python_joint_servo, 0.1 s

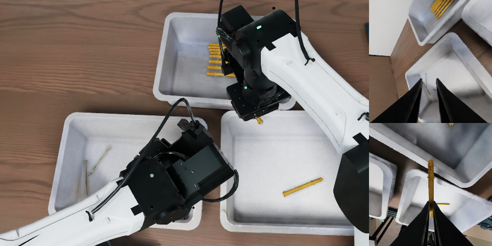R joints 34 116 103 -80 -1 6, 315 -39 149, -4 -1 -100, 45 -89 -1, 7. L joints -56 69 46 -54 -43 -9, 220 139 174, 65 26 -71, -41 -67 -62, 26. Camera -5 10 873, 37 12 -92, 8 -99 -10
right.servo_j([0.595, 2.022, 1.800, -1.389, -0.018, 0.104])
right.gripper.move(0.007)
left.servo_j([-0.973, 1.197, 0.800, -0.949, -0.751, -0.152])
left.gripper.move(0.026)

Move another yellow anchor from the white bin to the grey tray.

right.servo_j([0.601, 2.029, 1.834, -1.391, 0.004, -0.292])
right.gripper.move(0.002)
left.servo_j([-0.876, 1.162, 0.816, -1.001, -0.564, -0.284])
left.gripper.move(0.025)
